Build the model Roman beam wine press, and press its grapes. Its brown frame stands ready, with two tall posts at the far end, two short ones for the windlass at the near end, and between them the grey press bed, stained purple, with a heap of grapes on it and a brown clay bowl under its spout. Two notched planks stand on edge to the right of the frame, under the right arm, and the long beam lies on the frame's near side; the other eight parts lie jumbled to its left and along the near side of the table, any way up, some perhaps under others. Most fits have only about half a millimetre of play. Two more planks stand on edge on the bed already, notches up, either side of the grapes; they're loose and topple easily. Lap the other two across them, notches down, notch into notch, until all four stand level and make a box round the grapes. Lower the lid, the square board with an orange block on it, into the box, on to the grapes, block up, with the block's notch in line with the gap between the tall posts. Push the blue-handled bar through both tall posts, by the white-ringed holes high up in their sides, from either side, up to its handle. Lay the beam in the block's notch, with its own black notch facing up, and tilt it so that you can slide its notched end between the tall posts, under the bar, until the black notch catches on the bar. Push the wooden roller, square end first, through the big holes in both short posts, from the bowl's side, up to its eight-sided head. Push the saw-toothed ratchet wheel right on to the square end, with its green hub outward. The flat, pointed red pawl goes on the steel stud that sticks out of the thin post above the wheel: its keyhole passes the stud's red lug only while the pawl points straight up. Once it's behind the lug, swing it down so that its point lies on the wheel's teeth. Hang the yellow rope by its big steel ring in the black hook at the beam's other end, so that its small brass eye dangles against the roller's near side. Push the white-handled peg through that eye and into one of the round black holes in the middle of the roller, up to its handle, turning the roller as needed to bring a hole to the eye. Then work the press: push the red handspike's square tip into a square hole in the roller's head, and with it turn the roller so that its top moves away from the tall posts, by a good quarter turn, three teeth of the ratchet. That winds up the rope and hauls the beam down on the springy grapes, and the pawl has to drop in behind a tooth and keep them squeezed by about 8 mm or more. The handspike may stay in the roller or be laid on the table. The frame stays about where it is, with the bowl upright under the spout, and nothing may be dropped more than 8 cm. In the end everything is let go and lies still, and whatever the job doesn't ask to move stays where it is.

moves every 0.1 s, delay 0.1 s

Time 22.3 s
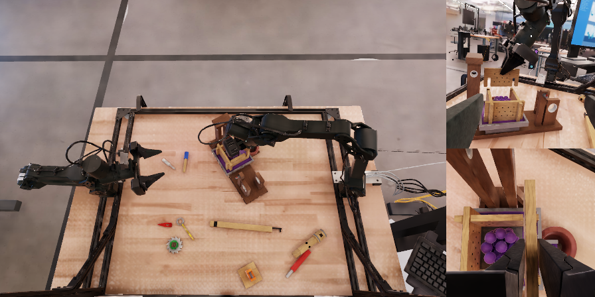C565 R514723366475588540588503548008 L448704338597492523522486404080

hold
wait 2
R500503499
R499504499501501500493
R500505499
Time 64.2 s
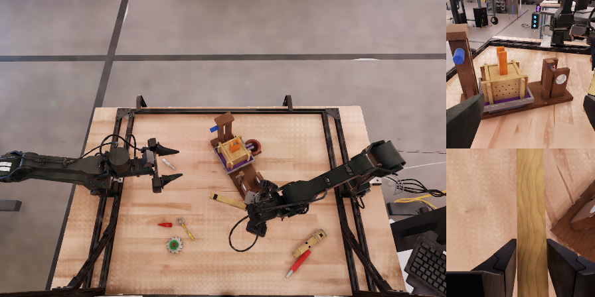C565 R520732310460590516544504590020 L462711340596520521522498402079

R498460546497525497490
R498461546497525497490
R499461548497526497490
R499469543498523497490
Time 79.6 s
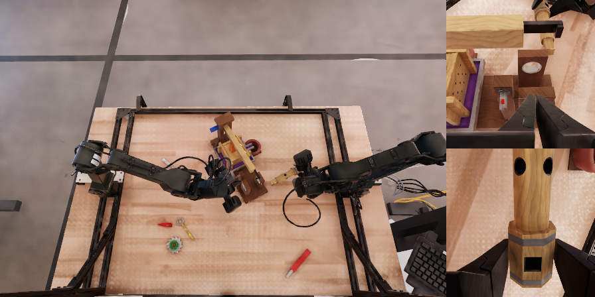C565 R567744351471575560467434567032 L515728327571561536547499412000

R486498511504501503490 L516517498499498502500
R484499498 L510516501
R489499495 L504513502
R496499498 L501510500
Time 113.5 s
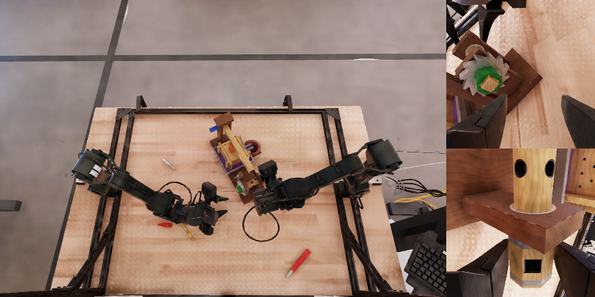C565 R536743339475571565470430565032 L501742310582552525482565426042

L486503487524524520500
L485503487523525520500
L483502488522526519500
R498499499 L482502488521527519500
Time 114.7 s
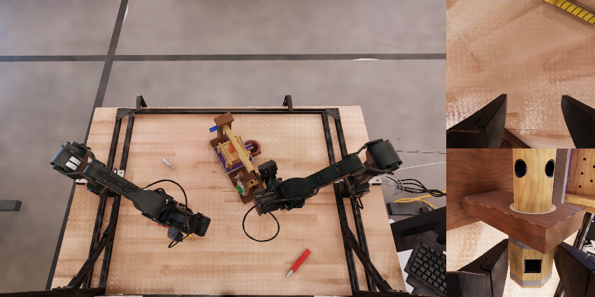C565 R536743339475572565470430565032 L473746297539592504422531554042

L467503495510534516500
L466503496509535516500
L465503497507535516500
L463502497506535516500
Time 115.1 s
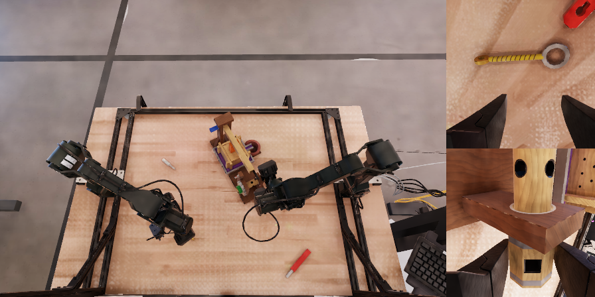C565 R536743339475572565470430565032 L459747295519598502453507588042

L466502498504532515500
R498499499 L469503499502529514500
L477502499501522510500
L482501500500517507500
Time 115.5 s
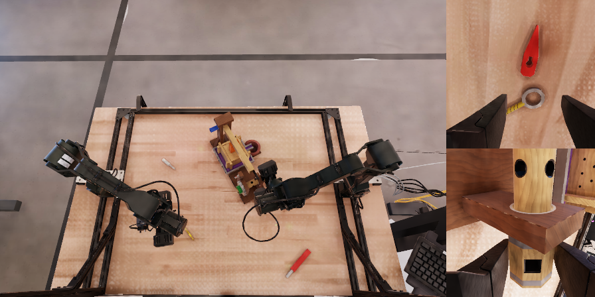C565 R536743339475572565470430565032 L446748295500600500492500600042

L491501500500508504500
L497500501
R498499499
hold
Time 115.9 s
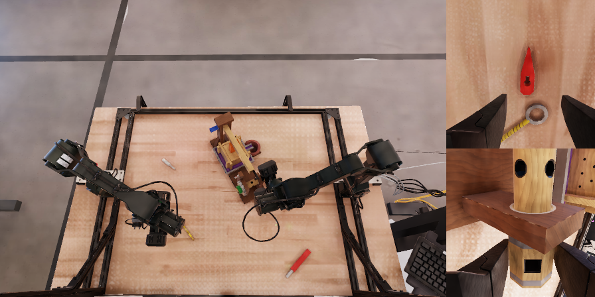C565 R536743339475572565470430565032 L443748295497600501499499600042

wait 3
L502508498
L502516498500500499500
L502521499
L501523500
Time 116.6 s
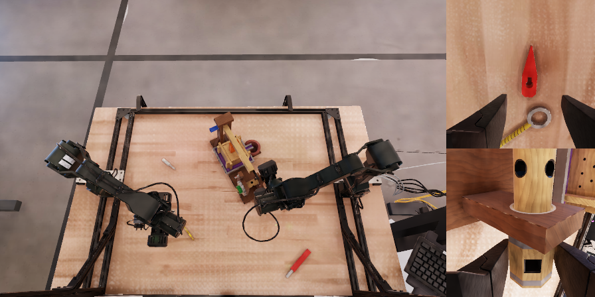C565 R536743339475572565470430565032 L444753294498600500499500600042

R498499499 L500519500
L500514500
L500510500
R498499499 L500509501
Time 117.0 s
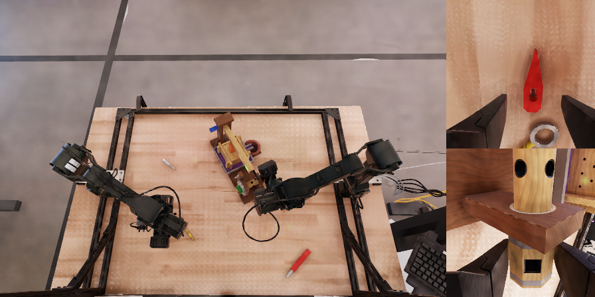C565 R536743339475572565470430565032 L444759294498600500499500600042

L500505500
R498499499
R499500498 L499501500500501500464
L499501501500501500464
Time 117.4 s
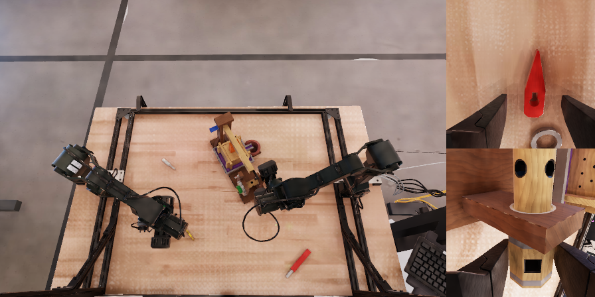C565 R536743339475572565470430565032 L444760294498600500499500600030

L500500501500500500477
L500500501500500500492
R498499499 L501500500500500500492
L499500500500500500492
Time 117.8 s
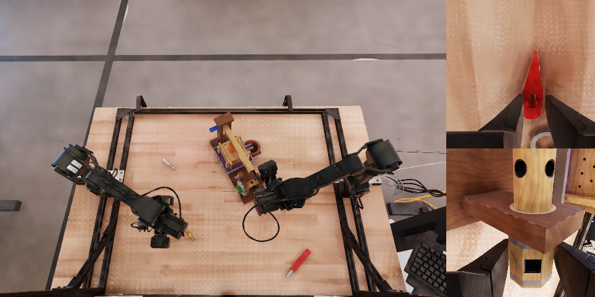C565 R536743339475572565470430565032 L444760294498600500499500600016

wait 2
R498500499
hold
L500492500
L500484500
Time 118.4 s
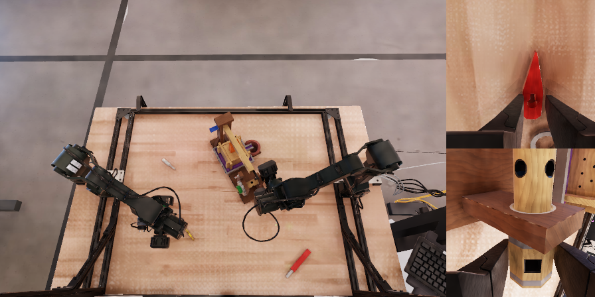C565 R536743339475572565470430565032 L445759294499600500499500600016

L501480500
L501482499
L501489499
L500497500
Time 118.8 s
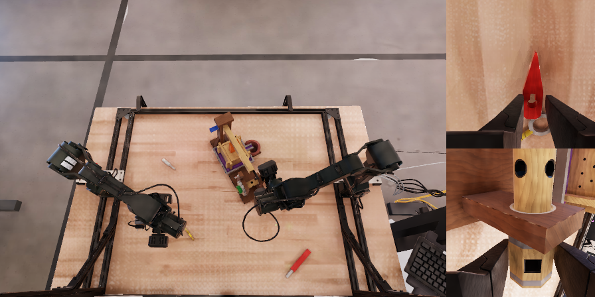C565 R536743339475572565470430565032 L444753294498600500499500600016

hold
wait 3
L509499503499494500490
L517499506499489501490
L528498509499481502490
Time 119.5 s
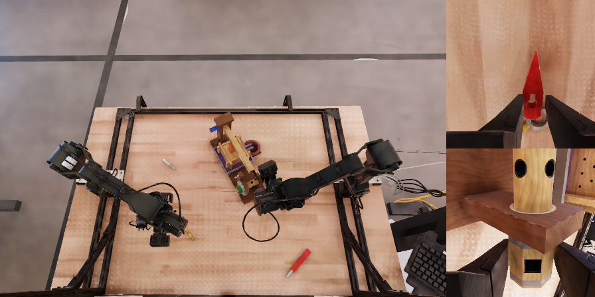C565 R536743339475572565470430565032 L448753296498600499491500600016

L535498512499475502490
L541497514498471501490
L542498515498471501490
L545497515497470501490
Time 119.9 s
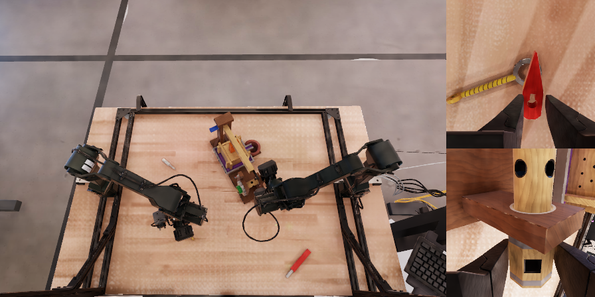C565 R536743339475572565470430565032 L463752301497600497456501590016

L546497516497468502490
L545497516498468502490
L542496514498470502490
L535499511498476501490
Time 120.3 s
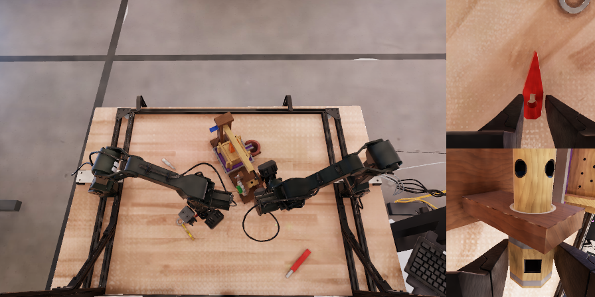C565 R536743339475572565470430565032 L481751307496600493422501562016

L528500510498481501490
L517510505499489501490
L509517502500494500490
R499499498 L503519500
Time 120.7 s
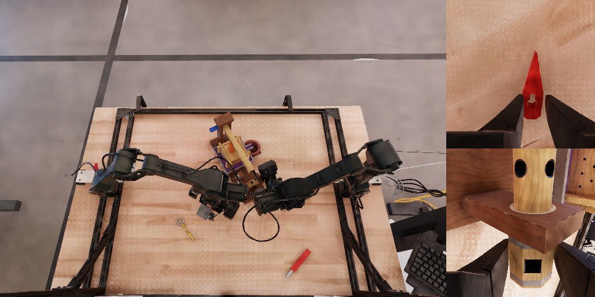C565 R536743339475572565470430565032 L489754310496600491411501546016

L502515500
L500510500
L501507501
L501504500
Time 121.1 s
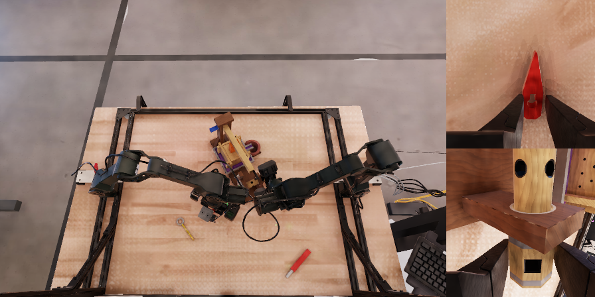C565 R536743339475572565470430565032 L490759310497600491411501546016

R498500499
hold
hold
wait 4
L500500500499500500514
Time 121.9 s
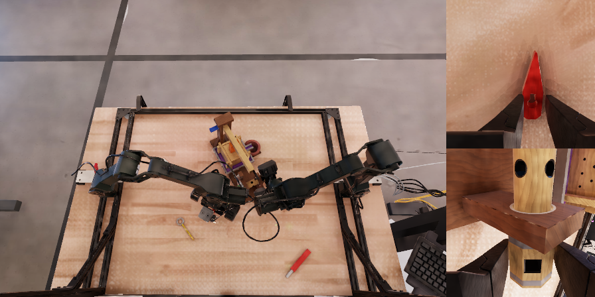C565 R536743339475572565470430565032 L490759310497600491411501546016

L500500500499500500514
L500500500500500501511
hold
hold
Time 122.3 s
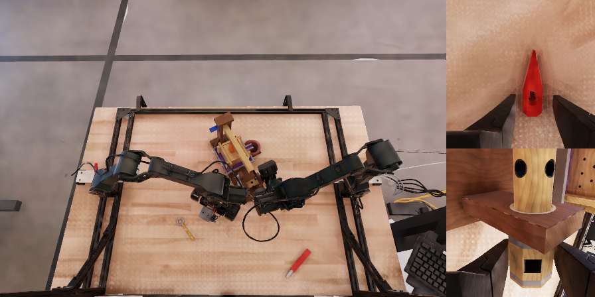C565 R536743339475572565470430565032 L490759310496600491411501546028

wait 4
R499500498
hold
L500493500
L500487501
L500479502501500499518
